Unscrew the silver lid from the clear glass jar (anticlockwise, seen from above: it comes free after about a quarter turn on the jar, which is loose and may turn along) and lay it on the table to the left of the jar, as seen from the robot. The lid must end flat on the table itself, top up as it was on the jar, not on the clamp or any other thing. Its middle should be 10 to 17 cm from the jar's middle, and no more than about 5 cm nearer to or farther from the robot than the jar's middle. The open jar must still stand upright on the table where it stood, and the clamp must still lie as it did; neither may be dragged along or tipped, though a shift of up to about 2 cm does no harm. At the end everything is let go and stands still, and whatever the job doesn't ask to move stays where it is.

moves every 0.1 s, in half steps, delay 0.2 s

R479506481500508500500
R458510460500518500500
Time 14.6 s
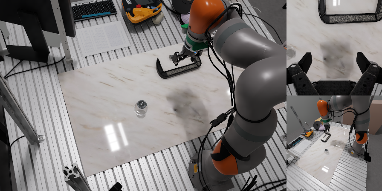C563 R586783437498600501406499465089e618660348

R433518437500522500500
R418526426500528500500
R413532417499528499500
R413536417499526499500
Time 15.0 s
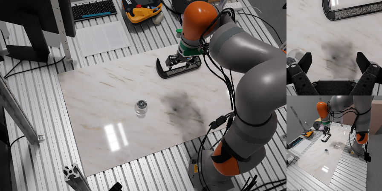C563 R576787429498600501402499482089e617659345

R414540419500528500500
R417542419499528499500
R420548419499526499500
R419554422499528499500
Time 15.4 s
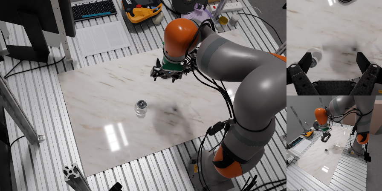C563 R559794413499600501400499507089e612658341

R424562421499528499500
R425566425499526499500
R447560440499520499500
R466548461499512499500
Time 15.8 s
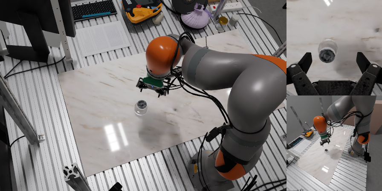C563 R543805399499600501405499531089e605660341

R487526483499506499500
R497510494
hold
hold
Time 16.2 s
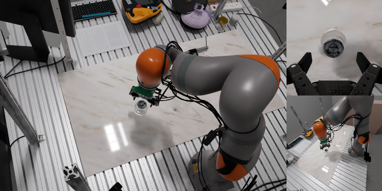C563 R537812392500600500408500538089e599662342

hold
R497506500500506500491
R497512500500512500491
R497514500500512500492
R500514500500512500500
R500514500499510501500
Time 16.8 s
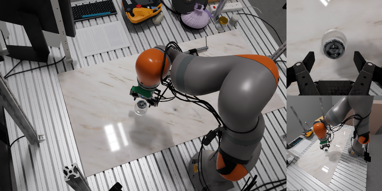C563 R536814393500600501410500544080e598662343

R499512499497508500500
R501508501499508499500
R501508501500508500490
R500506500500508500490
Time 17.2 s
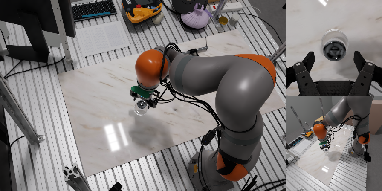C563 R536816393500600500413500550080e597663344

R500508497500508500491
R500508497500508500500
R501506499500508500500
R501506499500508500500
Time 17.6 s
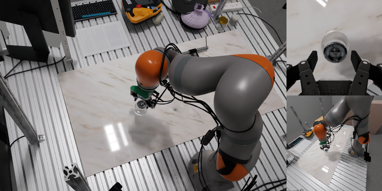C563 R536817393499600500417499555070e596663344

R501506499499506499500
R500506497499506499500
R500506500500506500500
R499504501500504500500
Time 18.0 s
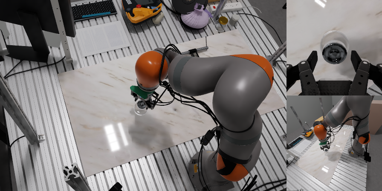C563 R536818393500600500420500560070e595664344

R501504499500510500492
R500504497500514500492
R500506497500514500493
R500506500500516500500
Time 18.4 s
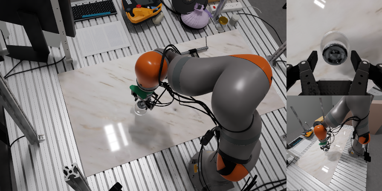C563 R536819393500600500424500565066e594664344

R501506499500514500500
R501504499500506500460
R501502499499500499460
R500500500499500499460
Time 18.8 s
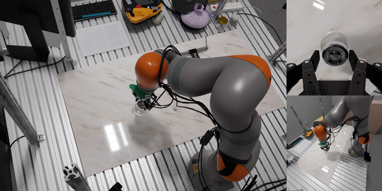C563 R536820393499600500431499572061e594664343

R500500500500500500460
R501500499500500500460
R501500499500500500460
hold
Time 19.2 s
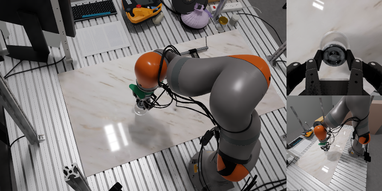C563 R536820393500600500431500572052e593664344

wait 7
R500500500500478500490
R500500500500454500490
R500500500500424500490
R500500500500400500490
R499500499499396501490
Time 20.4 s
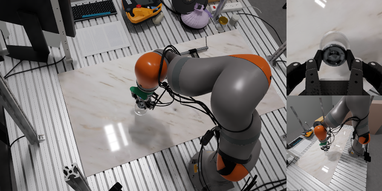C563 R536820393500600500414500551052e595664345

R499500499497396500490
R500500500499396499490
R497500500500396500490
R497500500499396501490
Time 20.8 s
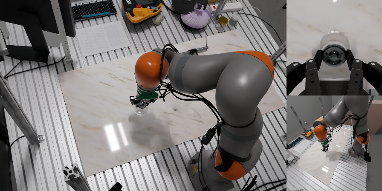C563 R537820393500600500404500473052e598665350

R500502500499396501490
R499502501500396500490
R499500499500396500490
R500500497497396500490
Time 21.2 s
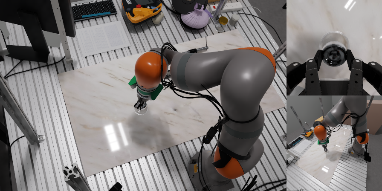C563 R536820393500600500454500411052e602666355

R501502499499398499490
R499502501500396500490
R497500497499394501490
R501502499497396500490
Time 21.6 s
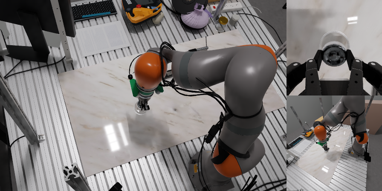C563 R536820393501600501533500406052e606667360

R500502500497396500490
R497500500499396501490
R497500500499398501490
R500502497500396500490
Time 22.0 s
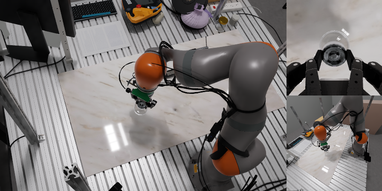C563 R536820393501600500592500460052e611670366

R499502496500396500490
R499500496497396500490
R499500499497396500490
R496492501499444501490
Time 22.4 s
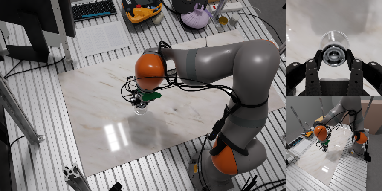C563 R537820393501600501592499540052e616673372

R494484500499490501490
R496474504
R497468506
R497476506
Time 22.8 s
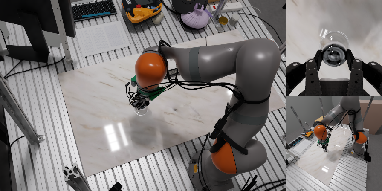C563 R536819392501600500572500569052e619675376

R497488506
R498496504
R498496504
R498496504
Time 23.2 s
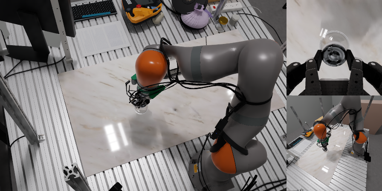C563 R536815392500600500572500569052e620674375

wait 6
R500508500
R500518500
R499522499
R502522496
R502516496
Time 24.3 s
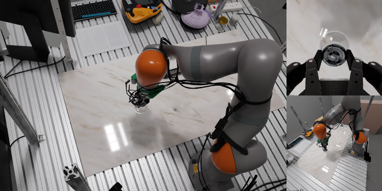C563 R536816393500600501573500569052e620675376

R503514497
R500510497
R500508497
R500506497500500500520
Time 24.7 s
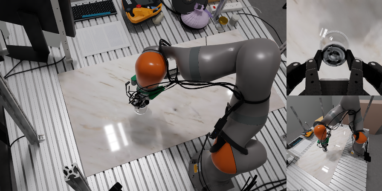C563 R536819393500600500572500569052e619676377

R501506499500500500520
R501504499500500500520
R500504500500500500513
hold
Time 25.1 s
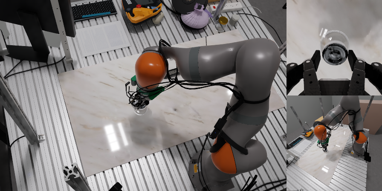C563 R536819393500600500573500569065e619676377

hold
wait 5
R501500499500544500517
R501498499500588500517
R501494501501598499515
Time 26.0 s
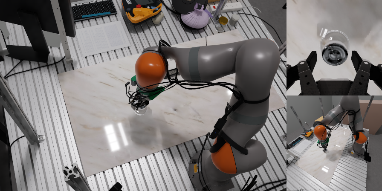C563 R536820393500600500578500563073e618675376

R501494504501600499500
R500494506501600499500
R498494507503600500500
R497494506503598500500
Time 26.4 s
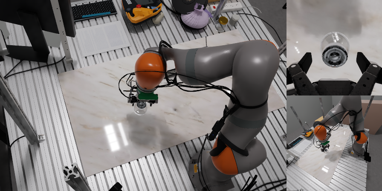C563 R536820392500600499600500493089e614671370

R500494503501600499500
R500494503500600500500
R497492506501598501500
R498492507503600500500
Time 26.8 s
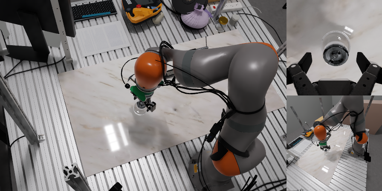C563 R536820392501600499565499424089e609668363

R498494504501600499500
R498494504501598499500
R498494504503600500500
R498494504501600501500
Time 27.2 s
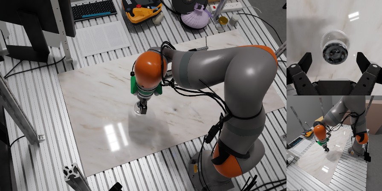C563 R536819392501600499493499400089e605666357

R500494503500598500500
R501496504500598500500
R499494501501598499500
R500494503501600499500
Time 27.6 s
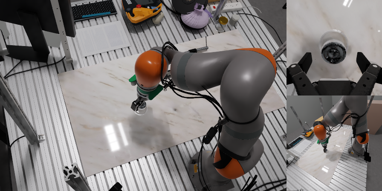C563 R536819392500600499425499434089e601665352

R497494500500600500500
R497494503501600501500
R498494504503598500500
R500496500500554500500
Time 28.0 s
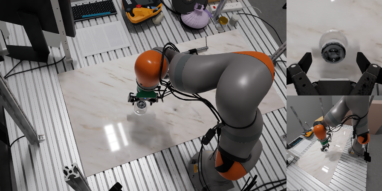C563 R536818393500600499400500506089e598664347

R500498500500510500500
hold
hold
hold
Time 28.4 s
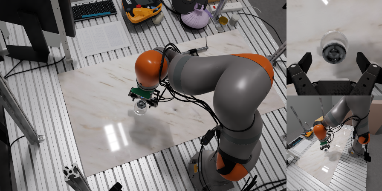C563 R536818393500600500408500539089e596664345

R500500500500506500491
R499502499500512500491
R499504499500512500492
R499506499500512500500
R500506497500514500500
R500506497500510500500
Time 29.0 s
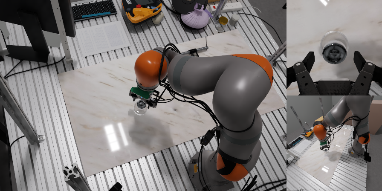C563 R536818393500600500411500546080e595664344

R500506497500512500490
R499506499500518500490
R499506499500518500491
R499506499499516501500
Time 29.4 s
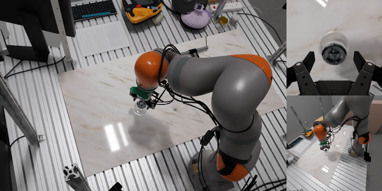C563 R536819393500600500416500555075e594664344

R499506499499524501492
R501506499500534500492
R501504499499520499460
R500502497499504499460
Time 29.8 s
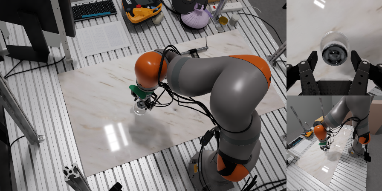C563 R536820393499600500427499568066e593664343

R499502501500500500460
R499500501500500500460
R499500501500500500460
R500500500500500500460
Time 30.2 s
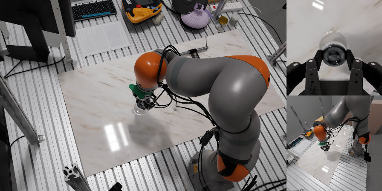C563 R536820393500600500431500572052e593664343

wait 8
R500500500500478500490
R500500500500454500490
R500500500500424500490
R499500501500402500490
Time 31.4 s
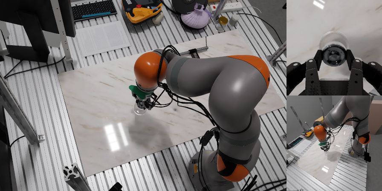C563 R536820393500600500422500563052e593664344

R497500500499396501490
R499500499499396501490
R499500499499398501490
R499502499500396500490
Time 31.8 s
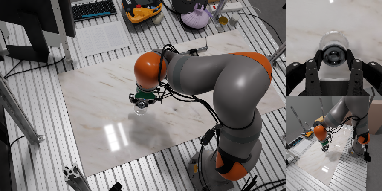C563 R536820393500600500400500493052e596664348

R499502499500396500490
R499502496497396500490
R500502497497396500490
R500500500500396500490
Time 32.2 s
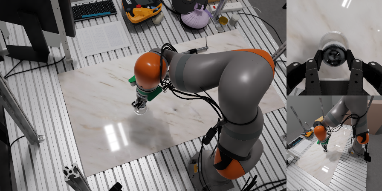C563 R536820393500600501437501422052e600665352

R499500499500396500490
R499502496497396500490
R500502497497396500490
R499502499499396501490
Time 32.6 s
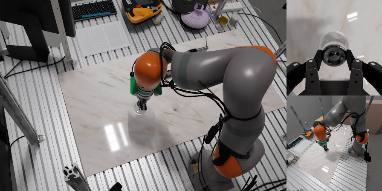C563 R536820393500600501514501401052e605666358

R500502497499396501490
R502502496499398499490
R500502497499398499490
R497502497499396501490
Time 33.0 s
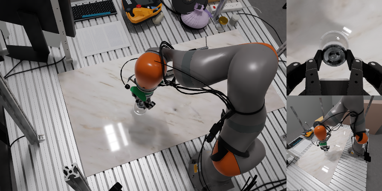C563 R536820393500600501582500443052e609669364

R500502497499396501490
R502502496497396500490
R500502494497396500490
R499502496497396500490
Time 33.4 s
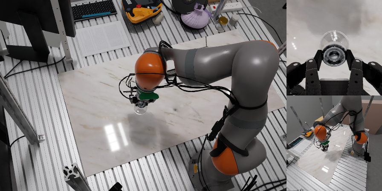C563 R536820393500600501598500521052e614672370

R497494497497444500490
R496484498499490501490
R496474501
R497468503
